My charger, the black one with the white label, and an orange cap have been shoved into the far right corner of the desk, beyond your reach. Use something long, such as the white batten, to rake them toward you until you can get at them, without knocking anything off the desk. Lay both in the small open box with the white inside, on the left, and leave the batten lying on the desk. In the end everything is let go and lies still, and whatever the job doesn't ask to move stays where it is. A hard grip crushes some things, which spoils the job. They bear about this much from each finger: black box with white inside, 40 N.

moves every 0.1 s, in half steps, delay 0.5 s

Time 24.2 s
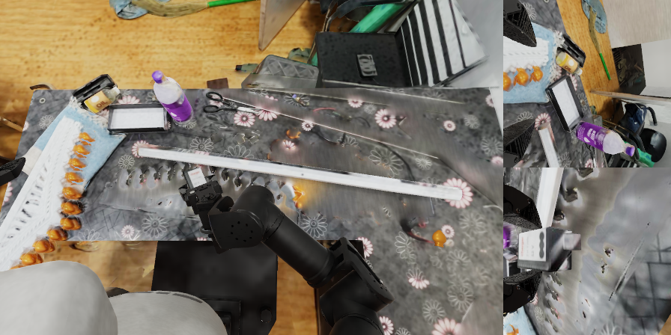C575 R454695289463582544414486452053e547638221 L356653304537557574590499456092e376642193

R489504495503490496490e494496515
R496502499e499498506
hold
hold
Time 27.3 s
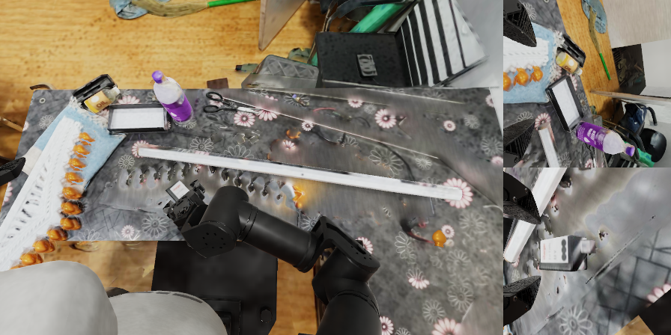C575 R451695284465583542422499437071e547635228 L356653304537557574590499456092e376642193

R602434525502534500500
R602434523502534500500
R602432523502534500500
R585442519502528500500
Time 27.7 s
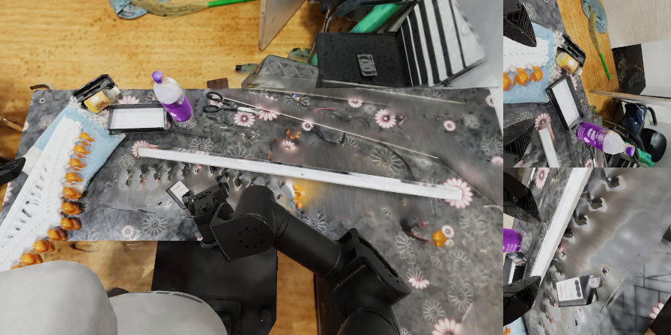C575 R471682288477583550409499459071e556632221 L356653304537557574590499456092e376642193

R573452517504524499500
R540472511502514500500
R513488504
R500494502
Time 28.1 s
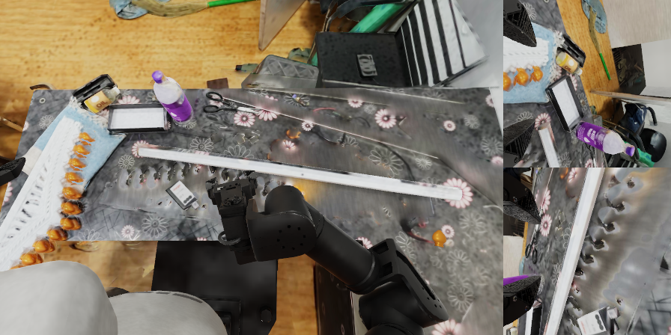C575 R492669292490584554402499483071e565627217 L356653304537557574590499456092e376642193

R502494504
R501494504
R501494504
R502496504
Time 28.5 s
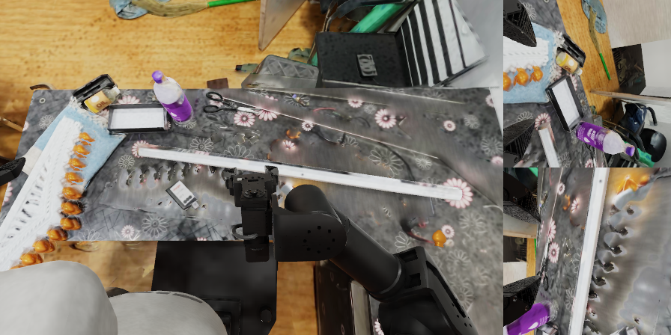C575 R501664294496583555400499493071e570623215 L356653304537557574590499456092e376642193

R502496504
R502496504
R502496504
R502496504
R502496504
R502496502
R511502507500504500500e500500500
R537516523496518502500e501502494
R578538540493536505500e502502484
R624556553489554507500e503504473
R670572551487570508500e504504465
R711584537487580508500e505504459
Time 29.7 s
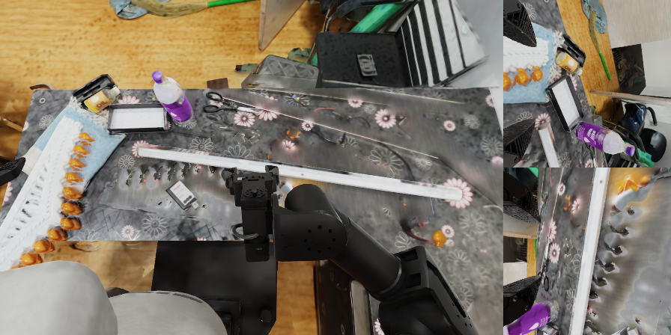C575 R502663295496583555400499494071e570623215 L356653304537557574590499456092e376642193

R747592510489588507500e506502453
R781594474490596503500e506498451
R799592429492598499500e506496449
R802582384493596495500e506494449
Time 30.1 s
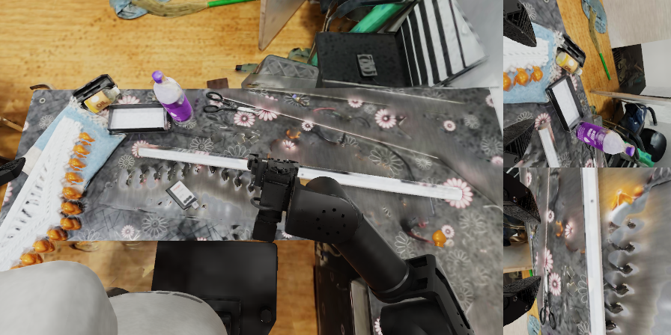C575 R531676306514587547408494538071e571623209 L356653304537557574590499456092e376642193

R786566344495592491500e506492449
R759550317496584486500e504490453
R717534307494574485500e505490457
R670518319494560487500e504490465
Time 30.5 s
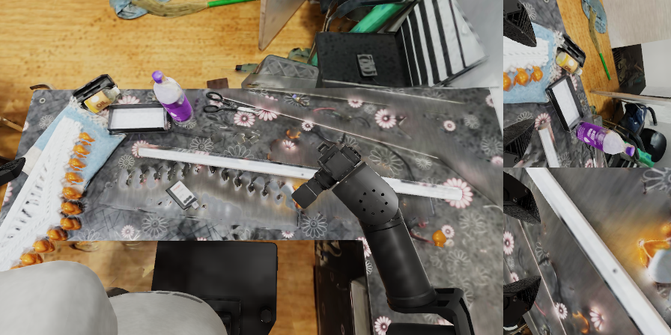C575 R581692302534590528446495584071e572623201 L356653304537557574590499456092e376642193

R619508358496544488500e503492473
R567504409497526492500e500496484
R521502463498510498500e499500492
R503502492
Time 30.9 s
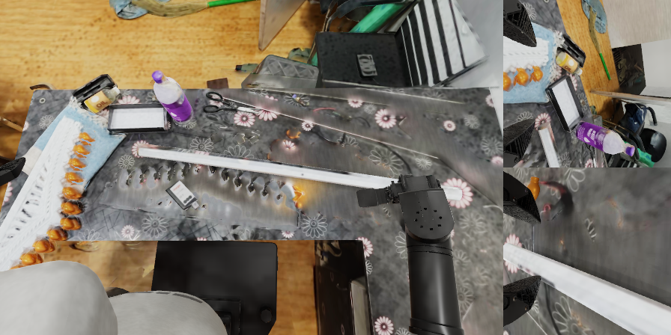C575 R635702268551586499504499600071e573621193 L356653304537557574590499456092e376642193

hold
hold
hold
hold
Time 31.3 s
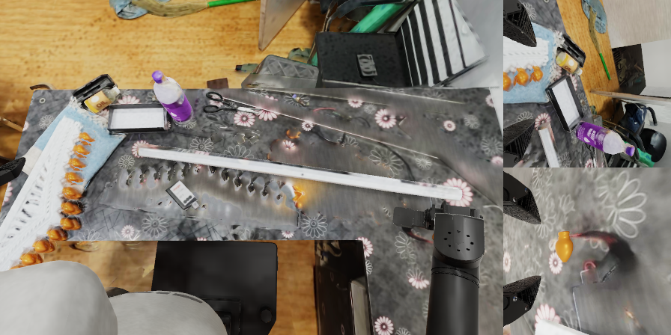C575 R652702248554583486525500597071e574620189 L356653304537557574590499456092e376642193

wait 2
R500522498e495508507
R498564498e487520524
R494574499e483522528
R494540499e490512515
R500506502
R502498502
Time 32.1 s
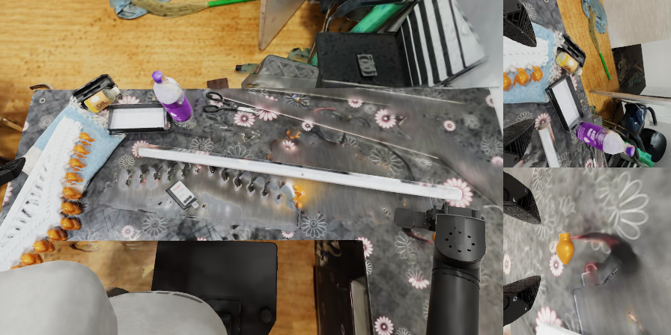C575 R652704248554583486526500597071e573621190 L356653304537557574590499456092e376642193

hold
hold
R502498502502498498460
R502500502502498500460
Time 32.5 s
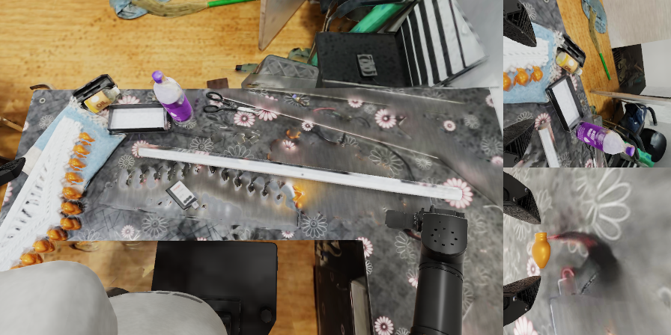C575 R651713248553583485526500597071e571623193 L356653304537557574590499456092e376642193

R500502498500500500460
R500500498498500500460
R500500498498500500462
R500500500500500500462
R500500500500500500462
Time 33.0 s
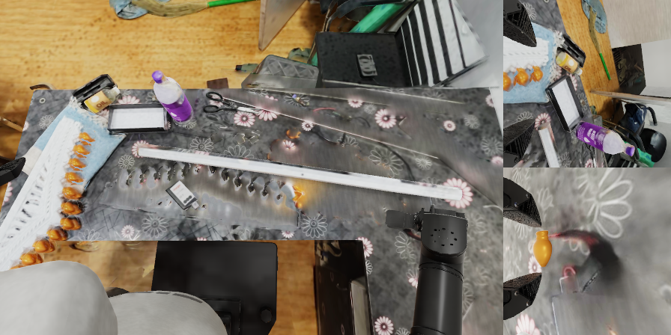C575 R652713248554583487525499597043e571623193 L356653304537557574590499456092e376642193

R496472502
R493446505500496500490
R473432522500482498490
R448434533500472498490
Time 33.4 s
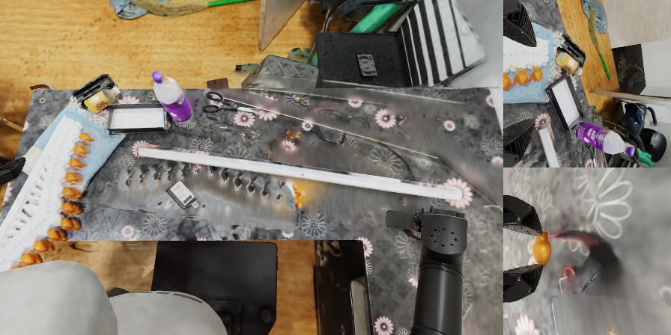C575 R652713248554583486525500597038e572623192 L356653304537557574590499456092e376642193

R430444539500468500490
R430446539500466500490
R429446541500464500490
R430446539500466500490
R428446539500466500490
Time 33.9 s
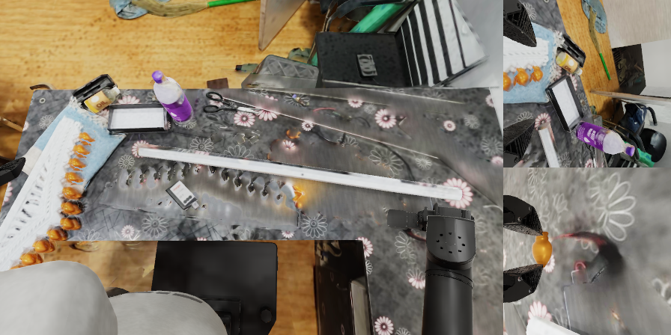C575 R643700253556583494512499599038e573619184 L356653304537557574590499456092e376642193

R429446541500466498490
R442454536500472498490
R453464528498476500490
R475480513498488500490
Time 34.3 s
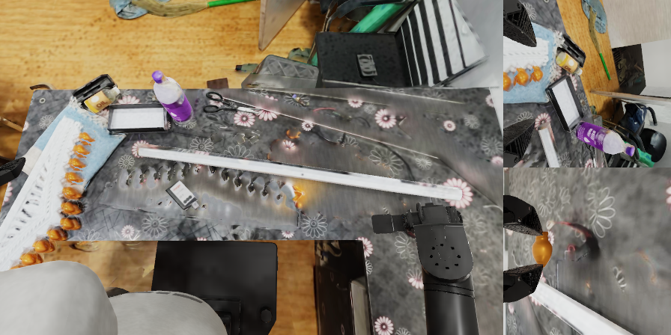C575 R630691261555583506490499599038e574615177 L356653304537557574590499456092e376642193

R494492503
hold
hold
hold
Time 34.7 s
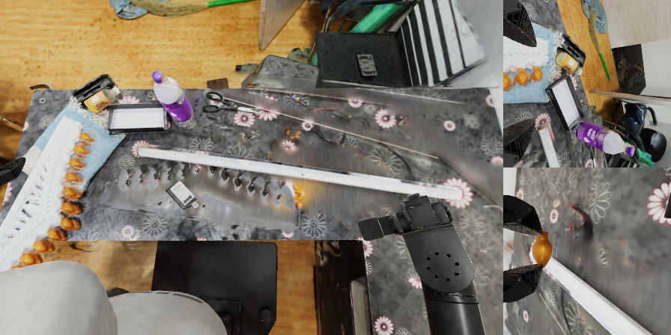C575 R618681268553583518469499595038e576611174 L356653304537557574590499456092e376642193

R493504505500496500490e498502500
R469514524502486500490e497508504
R432528549502472502490e494518513
R394540570502458502490e489528522
R360544587504446503490e485536528
R320548592505436505490e482540535
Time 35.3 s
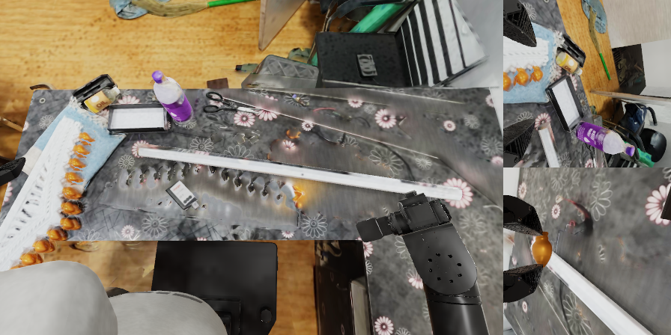C575 R616681270553583520466499594038e576611175 L356653304537557574590499456092e376642193

R290544590507428507490e481542543
R262538579505420507490e478542547
R246530561505416505490e477542555
R237520542507414505490e477538559
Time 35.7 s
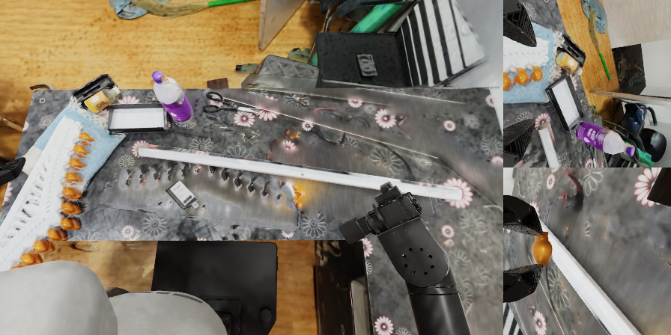C575 R598688282545583534442498581038e574615178 L356653304537557574590499456092e376642193

R241516511504414503490e476534562
R258510485504416501490e476530562
R284504465504420498490e478524561
R316504449501428496490e479518559
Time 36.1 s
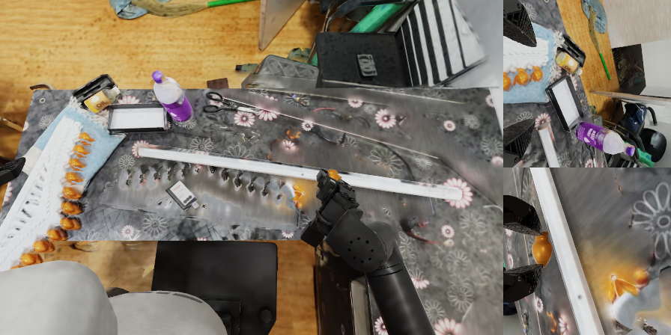C575 R551696298516582555407493537038e570623187 L356653304537557574590499456092e376642193

R350504445501436494490e481514555
R386506444501444492490e482510549
R415504450501454492490e487506540
R445502461501468494490e490504530
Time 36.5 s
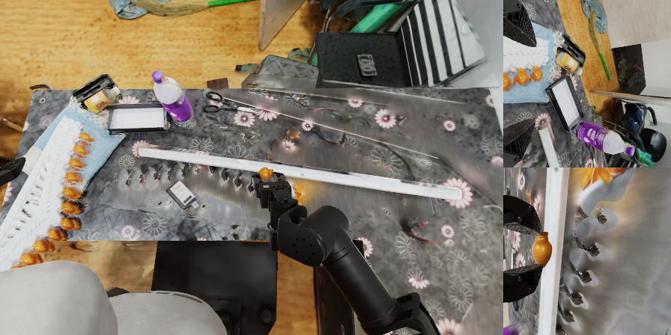C575 R498700294478581554405494470038e565630200 L356653304537557574590499456092e376642193

R469500478499482496490e494502519
R487502490500492498490e497500510
R494498501
hold
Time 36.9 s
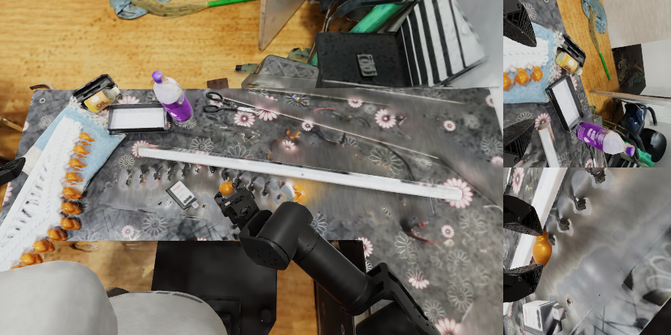C575 R478701284465582544420498440038e562632208 L356653304537557574590499456092e376642193

hold
hold
hold
R500526500e498502498
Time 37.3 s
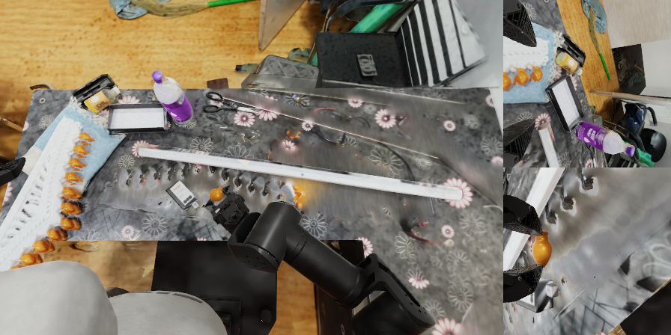C575 R474701281463583542425500434038e561632211 L356653304537557574590499456092e376642193

R500570500e493506495
R503582494e491508493
R502550486e495504495
R499516492
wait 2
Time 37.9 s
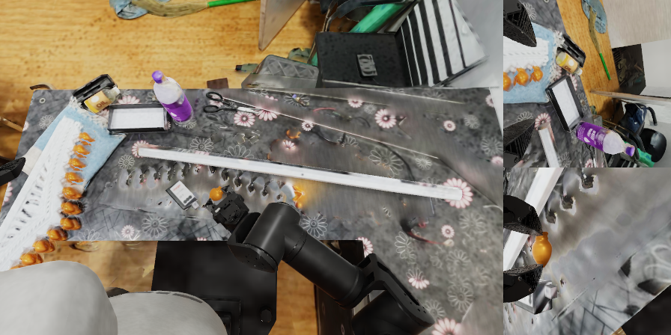C575 R474707283462582543425500434038e561632211 L356653304537557574590499456092e376642193

hold
R498500500500500500530
R498500500500500500530
R500498500500500500527
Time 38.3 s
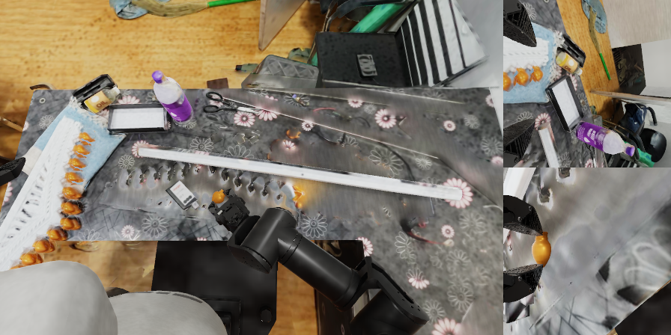C575 R474713281463583542425500433038e560633210 L356653304537557574590499456092e376642193

R500498500500500500511
R506466501500502500500
R510432503
R546420516502514500500
R580426524502524500500
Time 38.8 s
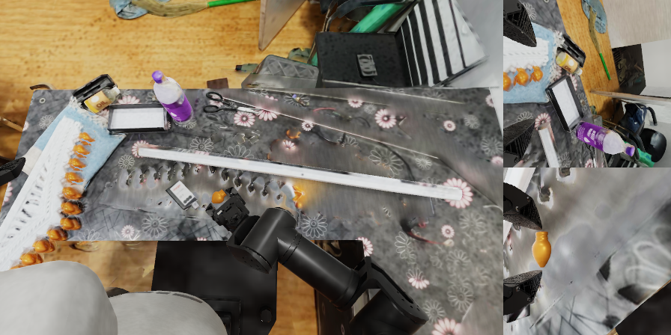C575 R474713281462583542425500433065e560633210 L356653304537557574590499456092e376642193

R600434523502528500500
R600436523502528500500
R602438523502528498500
R602438525502528500500
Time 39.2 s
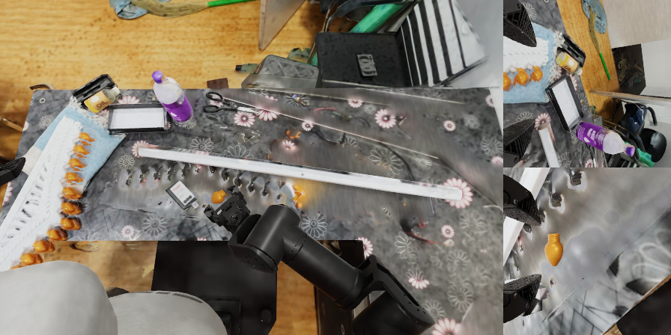C575 R477702282464583542423499436067e563630208 L356653304537557574590499456092e376642193

R587446521502524500500
R575456517502520498500
R537476509500510498500
R515494504
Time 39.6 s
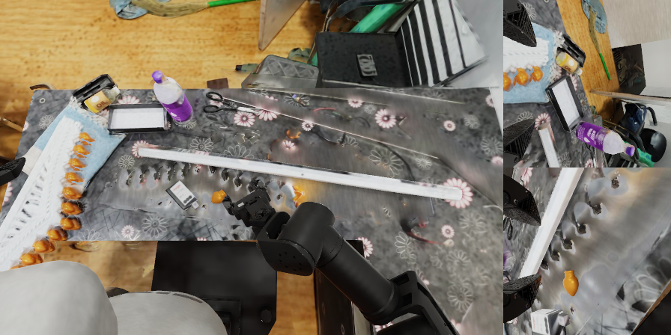C575 R497689286473583549412499453067e571624203 L356653304537557574590499456092e376642193

hold
hold
hold
L504500503e500500502
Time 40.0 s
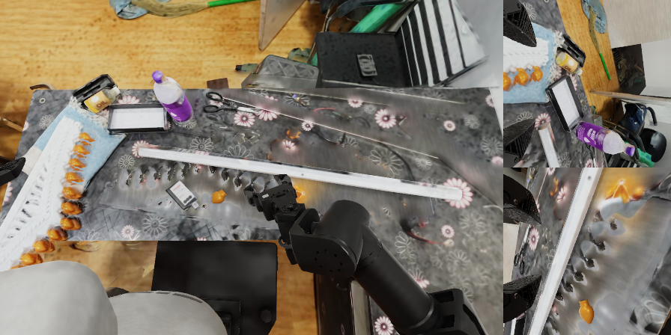C575 R511681289480583552406499465067e576618199 L356653304537557574590499456092e376643193

L520500514500506502500e499500508
L544500527502516502500e496502517
L567500538502524504500e495502527
L587502545503528506500e494502533
L607500549503534508500e493500539
L623504549503538510500e494500545
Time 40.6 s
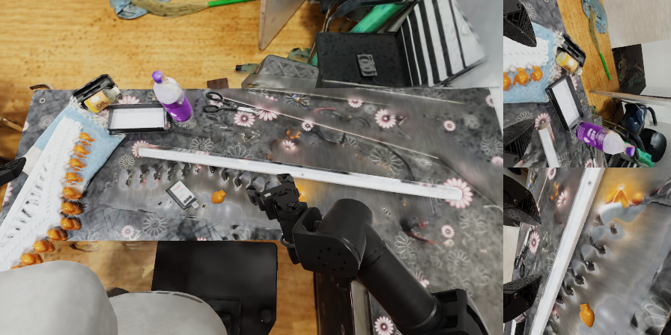C575 R511681289480583552406500465067e577617199 L358653306539557573588500453092e375643195

L637504545506544511500e492498549
L648508535506548513500e493496551
L652514523504552518500e491494556
L658520508503554520500e491492558
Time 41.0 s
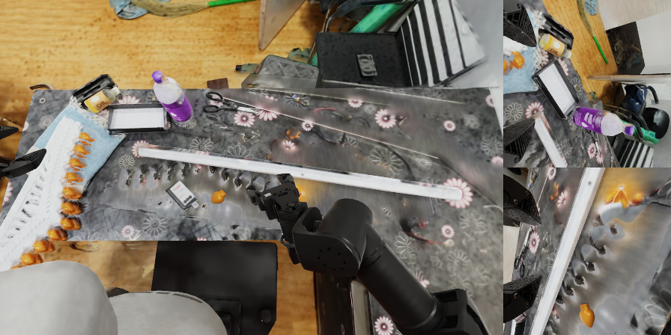C575 R511681289480583552406500465067e577617199 L373653314549557566579504439092e374643201

L655528494503554524500e491488556
L649538479505556526500e491486554
L636548462503558526500e491484552
L619558450502556528500e491482552
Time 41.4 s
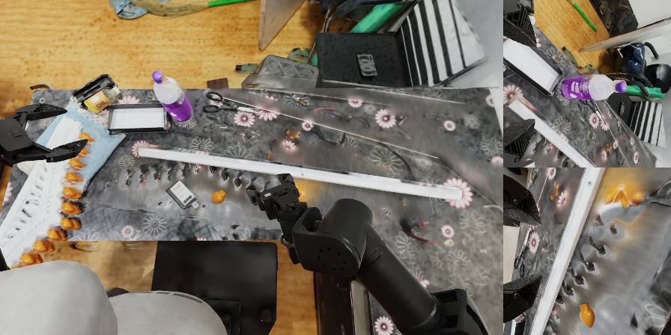C575 R511681289480583552406500465067e577617199 L402654321562561550553513417092e373642210

L601566441502554532500e490482548
L582574431502554532500e489480544
L559578426500552532500e489480540
L535582425500546532500e488480536
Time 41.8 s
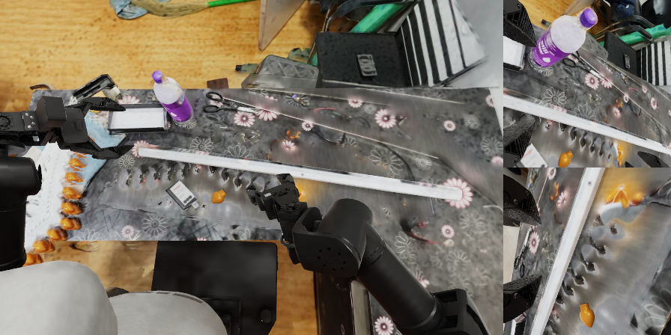C575 R511681289480583552406500465067e577617199 L435663316565573523509523403092e371639222

L519580427500544530500e488480530
L501580431498540531500e489480528
L488574437498536529500e489482524
L478564442497532525500e488484520
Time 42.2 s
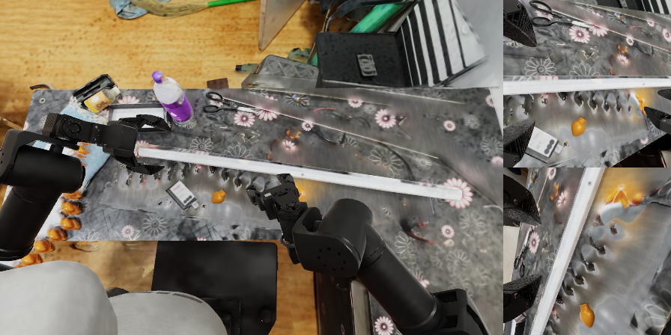C575 R511681289480583552406500465067e577617199 L449676305554584504472523407092e369636230

L474556451499526520500e490486515
L473544463498520518500e491488511
L478532473498516514500e495492509
L486518486499510508500e497494506
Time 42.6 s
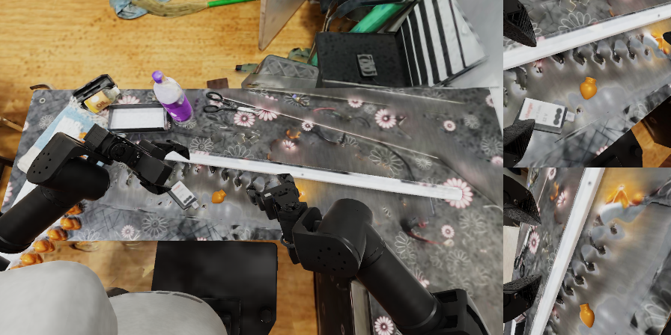C575 R511681289480583552406500465067e577617199 L450693289532594490440512421092e367632236

L491508495e496496502
L496502501
hold
hold
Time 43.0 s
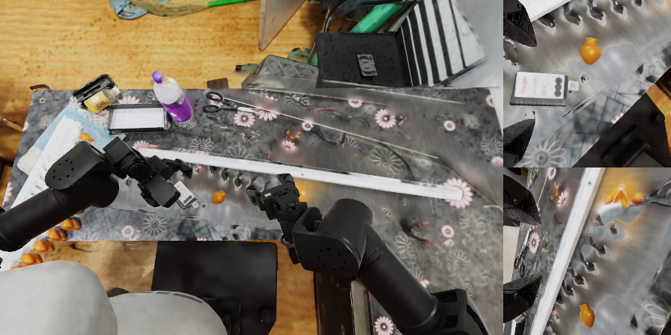C575 R511681289480583552406500465067e577617199 L446700283521597486430504429092e365630238

hold
L500520502e502504498
L500558502e509508495
L500566498e511510494
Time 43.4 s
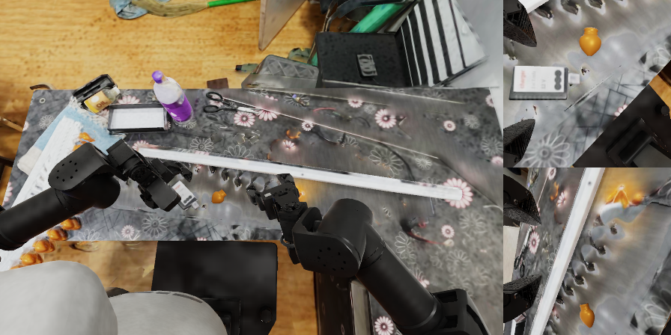C575 R511681289480583552406500465067e577617199 L445701282519597485429503430092e366630239

L499538492e505506495
L501508496
hold
hold
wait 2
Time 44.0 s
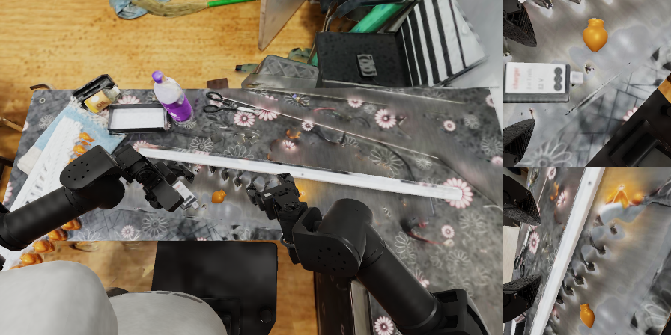C575 R511681289480583552406500465067e577617199 L445711282518597485429503430092e367630239

L502500500500500498460
L502500500500500498460
L500500500500500500460
L498500502500500500460
L498500502500500500460
L498500500500500500460
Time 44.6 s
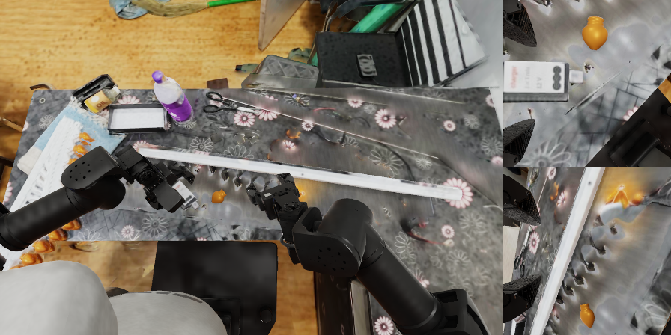C575 R511681289480583552406500465067e577617199 L445711282519597485428503430088e367631238

L498500500500500500460
L498500500500500500460
L492472503
L488444504500496500490
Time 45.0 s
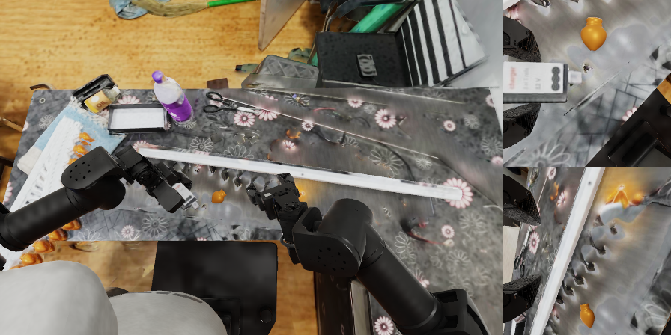C575 R511681289480583552406500465067e577617199 L445711282519597485428504430054e367631238

L460428519504486498490
L433430527504480498490
L411438530504474499490
L415438529504474498490
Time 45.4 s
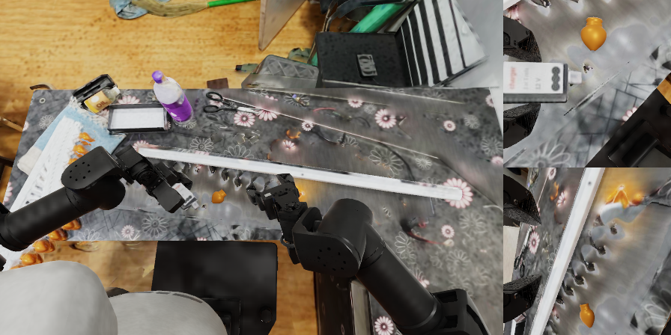C575 R511681289480583552406500465067e577617199 L445709281519597484428503431054e365629238

L427450526504478498490
L439458524504482499490
L467478510502490500490
L491492505
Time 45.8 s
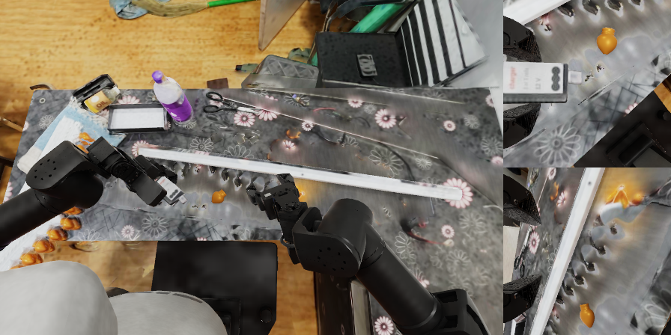C575 R511681289480583552406500465067e577617199 L433696285522597489438505422054e356624235

L502498500e497492506
Le497492506
hold
hold
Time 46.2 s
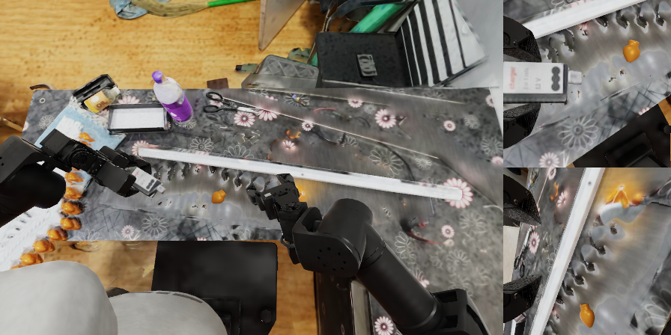C575 R511681289480583552406500465067e577617199 L421688290524597494448507415054e348618231

hold
L499500510e502500504
L494504531502494500490e509504511
L490510562504486499490e519510520
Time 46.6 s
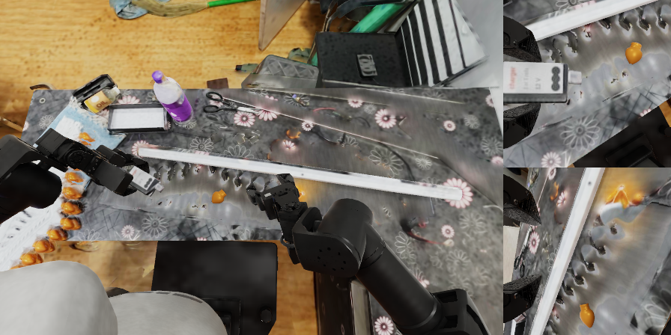C575 R511681289480583552406500465067e577617199 L421688289524597494448507415054e347617232

L485514591506480499490e528514529
L478516614506474499490e537516538
L474516624506472499490e542514545
L472514631508470499490e547512548
L472512629506470499490e551508552
